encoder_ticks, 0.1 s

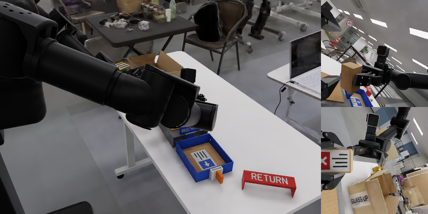R joints -71 -34 109 -72 -79 -9 57, 421 -3 161, -24 93 -28, 92 12 -37, 46. L joints -37 53 -84 -93 -7 -24 38, 421 70 188, 67 -73 16, -41 -53 -74, 87. Camera 39 -869 761, 34 75 -56, 91 -42 0
1242,1656,3290,1230,1152,1945,2693,46,1622,2648,1091,987,1965,1770,2483,87

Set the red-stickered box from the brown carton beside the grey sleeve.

1185,1635,3328,1159,1214,2004,2615,28,1636,2706,1104,882,2072,1846,2459,83
